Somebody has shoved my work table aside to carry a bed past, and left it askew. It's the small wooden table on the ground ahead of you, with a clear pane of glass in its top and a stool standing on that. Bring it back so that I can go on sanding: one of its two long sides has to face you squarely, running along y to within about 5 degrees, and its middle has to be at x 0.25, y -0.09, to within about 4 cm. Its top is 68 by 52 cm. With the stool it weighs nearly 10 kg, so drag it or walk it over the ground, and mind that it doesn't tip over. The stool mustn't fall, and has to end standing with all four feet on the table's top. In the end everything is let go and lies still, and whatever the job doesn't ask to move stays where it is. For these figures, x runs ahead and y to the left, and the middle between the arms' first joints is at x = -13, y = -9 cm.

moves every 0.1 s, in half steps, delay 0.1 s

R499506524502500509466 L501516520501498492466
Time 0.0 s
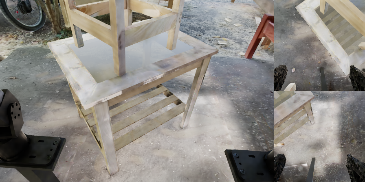C543 R599526359505589545600499492094 L422526375503588547600500492094

R499512550503502516466 L503530539499496483466
R498520577506502526481 L502548557499494473481
R497518595508504532500 L505556570498492466500
R496510601515504534500 L508554573503492462500
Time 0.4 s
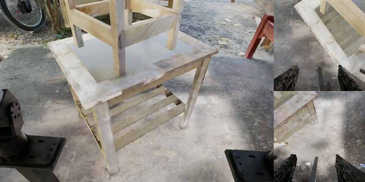C543 R599531365498590543600506492060 L421531379507589545600495495060

R498494577516504526500 L511532555505496468500
R498494577517504527500 L512532552506496467500
R499496581517506530500 L509534552507494464500
R500506595515506534500 L508550558504492461500
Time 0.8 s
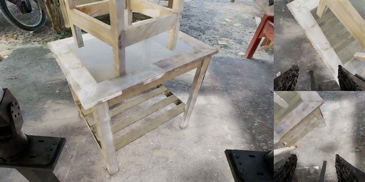C543 R599535376487589545598519491060 L420539387517588545598482498060

R501504574513504528500 L509538546502494468500
R501506574513504528500 L508536545504496466500
R500504577514504533500 L505536545507494464500
R503510590515506537500 L502548547506494459500
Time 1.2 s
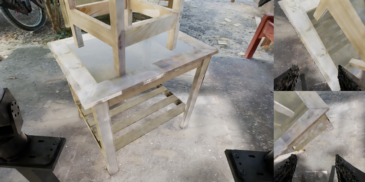C543 R599539387476585546594532490060 L419546394526585546595469502060

R506524593513506541500 L501558546503492456500
R506528590511504542500 L502556547505494455500
R505520589513504541500 L501550543506494457500
R506520587516504541500 L500548538508494455500
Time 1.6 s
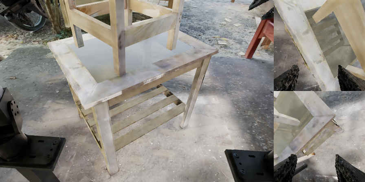C543 R600547399463579548587548488060 L417557400538580546588454508060

R505526583514504543500 L500548536508494452500
R508524576513502541500 L501544530508494455500
R510530576511502542500 L500544526508494452500
R511534574512502544500 L501544520508494452500
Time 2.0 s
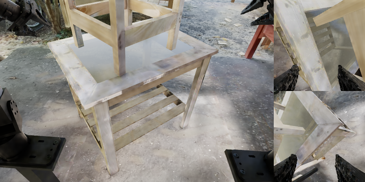C543 R602555410450571550576563487060 L415567404549572549578439512060

R509530565511502542500 L500540516509494454500
R509536559512500544500 L500542510509494454500
R511538558511500545500 L499542506509496451500
R512534552511500542500 L501536504509496454500
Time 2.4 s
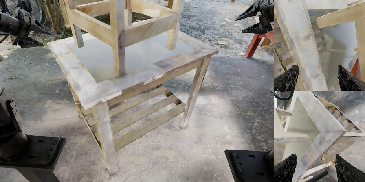C543 R603565419439560552563576487060 L413577405558562553566426515060

R512544547510500544500 L499536498509496454500
R511548542511498545500 L502534493511496453500
R512542537511498542500 L502528490512496454500
R510548531510496544500 L503530485511498453500
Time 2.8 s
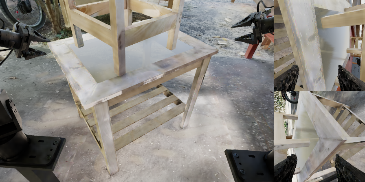C543 R605576425429547553548587488060 L412585405565550557551415516060

R510552525509496546500 L504528479512498452500
R509548524510496544500 L504526479512498454500
R504550515508496542500 L507524474512500454500
R502542509507494538500 L510516477513500459500
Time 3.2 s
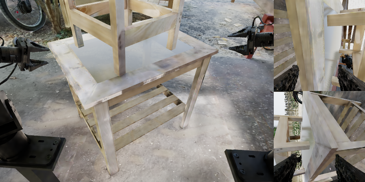C543 R606588428422533553532594488060 L411593402571537561534407516060

R501532507509494534500 L511510478513502462500
R501526504508494529500 L512506477511502466500
R503520500506496526500 L509502482510502471500
R503512500506496521500 L511502481507502474500
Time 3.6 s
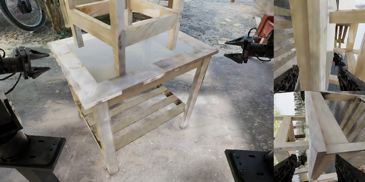C543 R605596429417522552520597490060 L411598399574526562523403513060

R501508502505498519500 L512502483505504478500
R500508500505498516500 L513504484504504479500
R499510498503496516500 L515504483504504479500
R494520492500496516500 L513506484505504481500
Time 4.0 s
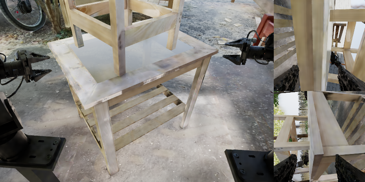C543 R605597430416518552517598493060 L412600398575521563518402511060

R491526492498496517500 L513506482504504479500
R490520490497496515500 L512504483502504480500
R490514490497496515500 L511498486503502482500
R491514489496496514500 L510492487504502486500
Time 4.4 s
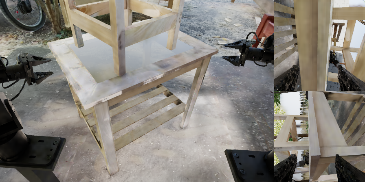C543 R605599431416516552515599494060 L413602397576519562515402511060

R492512491496496514500 L508490488503502485500
R492508491497496513500 L507490489503502485500
R494504492499496511500 L507490489503502485500
R494500492499498511500 L505492491501502486500
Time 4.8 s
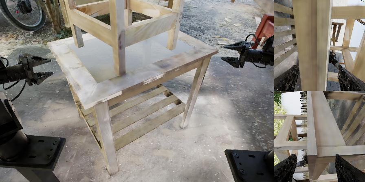C543 R605601430415515551514599494060 L413602397576517562514401509060

R496498495499498508500 L504496492500502490500
R497498497 L503498495498502494500
hold
hold
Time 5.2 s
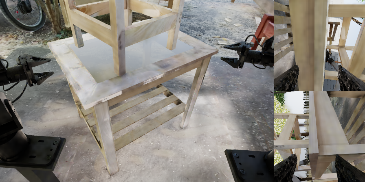C543 R604600429414511550510599494060 L414601396578513562509401508060

hold
hold
L495500504
L497500503
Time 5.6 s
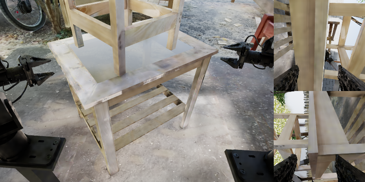C543 R604601429414511550509599494060 L414601396578513561509401509060

L498500501
hold
hold
hold
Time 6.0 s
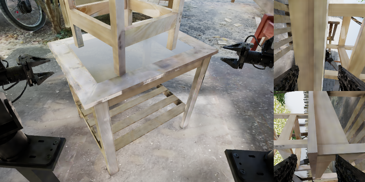C543 R604601429414511550509599494060 L414601396578513561509401509060

R475498510499496498500 L520504515500506500500
R457496517499492498500 L537506524500514500500
R455496518499490498500 L540508527500514500500
R451496522503490497495 L544504529501516502495
R457498520503492497495 L539502525501514502495
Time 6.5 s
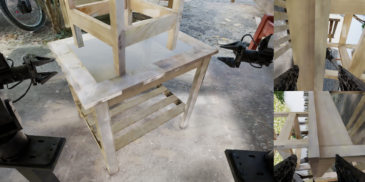C543 R600600431412511547509599494059 L418602398581513557509401509059

R464502513499494498500 L531500526501512502500
R472504513 L529500523501512502500
R478504510500496497500 L525502515500510500500
R480504511502496499492 L523502512500508500492
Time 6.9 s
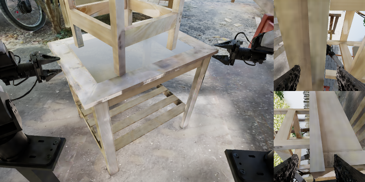C543 R594599433411511543509599493056 L422602402584512553510401507055

R482506509500496497492 L525502508497508500492
R482504509500496497492 L526502510497508500493
R481502508 L524502511500508500500
R484502505500498497485 L522502508500506500485
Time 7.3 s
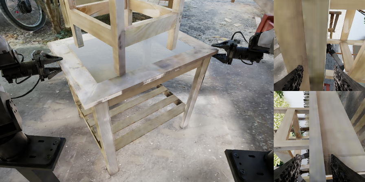C543 R592600435410511542509599494046 L424602403585512550511401507046

R485504504500498497485 L518504506497506500485
R490504503499498498485 L515502506497504500485
R494504502500500497485 L512502506500504500485
R495504504500500497485 L513502503500504500485
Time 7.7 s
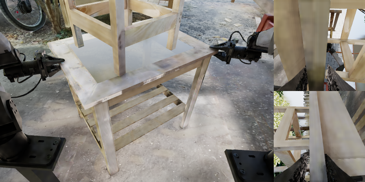C543 R590600435409511541509599494025 L425602404586513549511401507025

R496500501502500499486 L513502503500504500486
R496500501502500499487 L513500503500504500487
R496500501502500499492 L513502503500504500492
R496500501499500498492 L513500503500502500492
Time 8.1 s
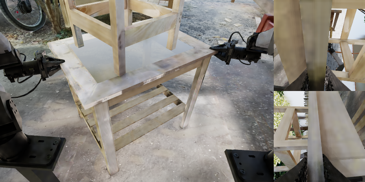C543 R590600435409510541508600495020 L425602404586512549510401507021

R496500501497500497492 L510502502498502501492
R496500501 L511502501
R496500501 L511502501
R496500501 L511502501
R496500501 L511502501
L511502501
R496500501 L511502501
R496498501 L511502501
R496498501 L511502501
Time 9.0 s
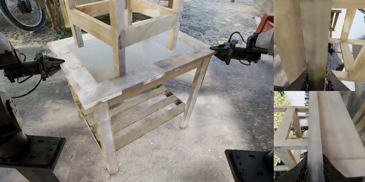C543 R590600435409509541508600496020 L425602404586512549510401507021

R496498501 L511502501
R496498501 L511502501
R496498501 L511502501
L511502501
R498496491 L507502502
R499494480 L503502503498500501490
R499494473497502497490 L500500503
R500492464 L495500504
R501492463 L495500504500498500490
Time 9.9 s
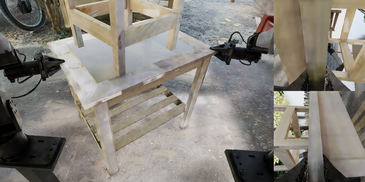C543 R590600434409511541510599497020 L425602404586511549510401506020

R500490472 L494500505
R501490473 L494500505
R502492470 L495500504
R502492468495502504490 L497500505
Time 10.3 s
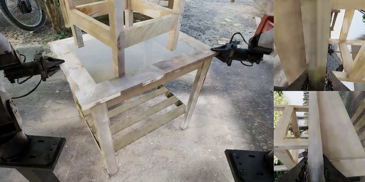C543 R591600432410511542511599497021 L425602403587510549509401506020

R504492466495502504490 L495500507
R504490466495502504490 L495500507
R505490471495502504490 L497502505495498504490
R505490468497504505490 L498500507495498504490
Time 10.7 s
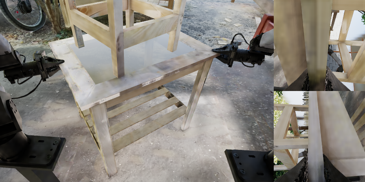C543 R591600429410512542511599496021 L425602403587509549508400505020

R506490467497504505490 L498502507495498504490
R506490467497504505490 L496500508497498505490
R506490472497502505490 L498502510495498507490
R506490469495502507490 L499502508494498505490
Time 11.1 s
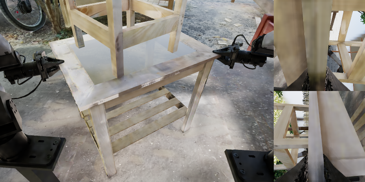C543 R591600426411512543512599497021 L425602403587508549507400504020

R508490468495502507490 L498500510495498507490
R508490462495504507490 L498502510495498507490
R509490460495504507490 L499502511495498507490
R509490460495504507490 L499502511495498507490
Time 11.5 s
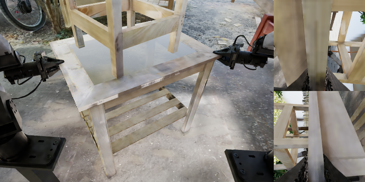C543 R591600425411512544512599497021 L424602403587508549507400504020

R509490464495504507490 L499502511493498508490
R509488464495504507490 L499502511493498508490
R508488462495504507490 L499502511493498508490
R508488462495504507490 L500502513493498508490
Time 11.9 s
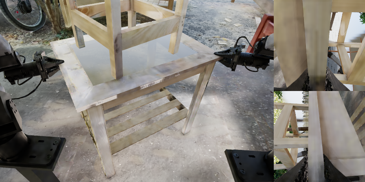C543 R592600422412513545512599497021 L424602403587507549506400504019

R510488461495504507490 L499502514493498508490
R510488461495504507490 L499502514493498508490
R510488461496504508490 L500502513493498508490
R510488458496506508490 L500502513493498508490
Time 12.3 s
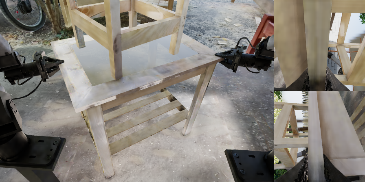C543 R592600420412513546513599496021 L424602403587507549506400504019

R510488458496506508490 L500502513493498508490
R510488458496506508490 L501502514492498509490
R510488461496504508490 L500502516492500509490
R511488460496506508490 L501502514492500509490
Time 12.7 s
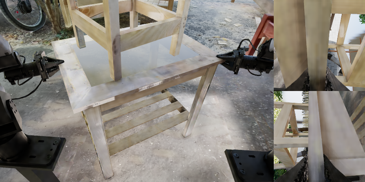C543 R592600416413513547513599496021 L424602403587507549506400504019

R510486456495506509490 L500500516495500509490
R509486454496506508490 L500500516495500509490
R509486454496506508490 L500502516495498509490
R509486454496506508490 L501502517495500509490
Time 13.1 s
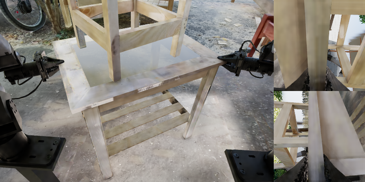C543 R592600413414513549513599496022 L424602403587507549506400504019

R509486454496506508490 L501502517493500508490
R508486452495506509490 L501502517492500509490
R508486450496506508490 L501502517495500509490
R507486448496506511490 L501502517495500509490
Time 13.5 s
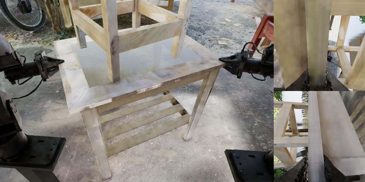C543 R592601409415514550513599496022 L424602404587507549506400503019

R507484448498506510490 L501502517495500509490
R508482447498506510490 L501502517495500509490
R507482445498506510490 L501502517495500509490
R508482442498508510490 L501500517495500509490
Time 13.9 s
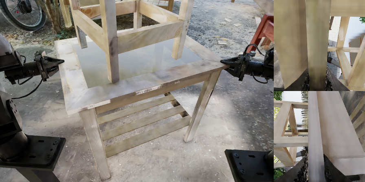C543 R593601405416514552514599495022 L425602404587507548506400503019

R506482441498508510490 L502502519492500509490
R506482441499508511490 L502502519493500511490
R507482445499508511490 L501500520493500511490
R506482447499508511490 L499500518493500508490
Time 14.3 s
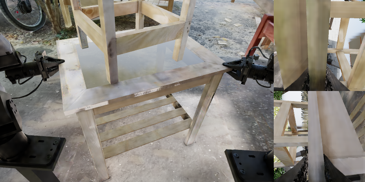C543 R593601400417514554514599495022 L425602404587507548506400503019

R504480445499508511490 L502500519493500508490
R504480445499508511490 L502500519493500508490
R504480445499508511490 L502502519492500509490
R503480446499508511490 L501502517492500509490
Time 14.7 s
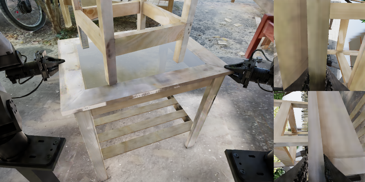C543 R593601395419515556514599494022 L425602404588507548506400503019

R503480443499508511490 L502500519492500509490
R503480443499508511490 L502500519493500508490
R502480445499508511490 L502500519493500508490
R500478443500508513490 L502502519492500509490
